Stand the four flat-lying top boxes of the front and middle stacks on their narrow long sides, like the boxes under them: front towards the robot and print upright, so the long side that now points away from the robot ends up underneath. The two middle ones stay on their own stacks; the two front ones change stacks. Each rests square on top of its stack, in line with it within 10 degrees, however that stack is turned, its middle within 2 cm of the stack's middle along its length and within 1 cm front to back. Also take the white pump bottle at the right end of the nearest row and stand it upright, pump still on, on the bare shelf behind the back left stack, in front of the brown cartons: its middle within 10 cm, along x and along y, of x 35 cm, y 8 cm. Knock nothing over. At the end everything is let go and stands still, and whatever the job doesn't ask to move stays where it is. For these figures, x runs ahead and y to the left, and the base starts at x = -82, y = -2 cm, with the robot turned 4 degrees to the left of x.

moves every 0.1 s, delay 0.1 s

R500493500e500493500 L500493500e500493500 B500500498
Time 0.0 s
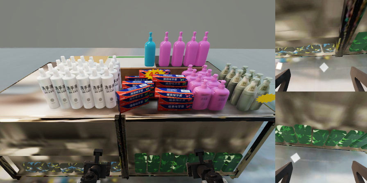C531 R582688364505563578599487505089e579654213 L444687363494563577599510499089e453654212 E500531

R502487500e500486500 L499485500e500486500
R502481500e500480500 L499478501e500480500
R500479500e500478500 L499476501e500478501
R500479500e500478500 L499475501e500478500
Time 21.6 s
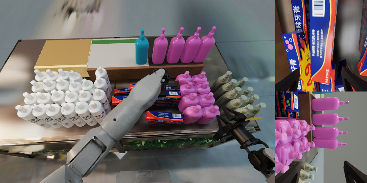C559 R598647309473525593500403526065e655595166 L534673353511596525500525403063e459639257 E500558

hold
L503506500500501500500
L507512500
L511520499500502500500
Re491508493 L513525497e520505488
Re488510491 L510524498e520505488
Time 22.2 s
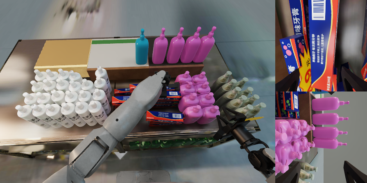C559 R598648309472526592499404527065e654596165 L537679354511596526498527404063e462640256 E500558

R500498501 L508521499
R501498501 L505514503
R500497501 L502509507
R500498501e490507494 L501506509
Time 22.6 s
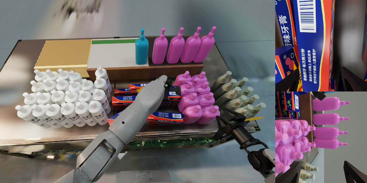C559 R598648309473525593500404527065e651599163 L539687354512596525498525403063e467641254 E500558

R500498501e488509492 L500504509
R501497501 L502504505
L502506501
L502508499
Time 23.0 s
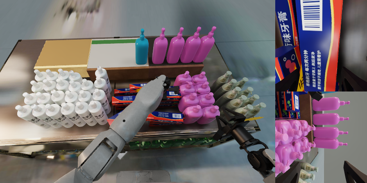C559 R598648309473525593500404527065e648601161 L539690356512596525498526403063e469641254 E500558

R501498500e490507494 L500510498
R500498500e487509492 L500509497
R501498500 L501508497
L501504499
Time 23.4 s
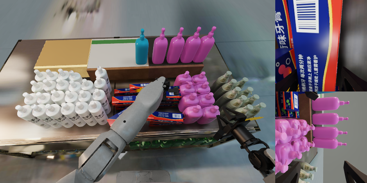C559 R598647309473525593500403526065e646603160 L539693356511596526498526403063e469641254 E500558

hold
L501499499499501499465
L501499499499501499465
L501500497499500500478
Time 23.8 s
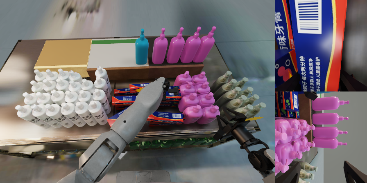C559 R598647309473525593500403526065e646604159 L539693356512596526497526404049e469641254 E500558

L501500497499500500479
L500500498499500500479
hold
R489499505500499499493 L500492495
R478499510499499497493 L500484491
R463497518498498495500e496522523 L497465490497499498490
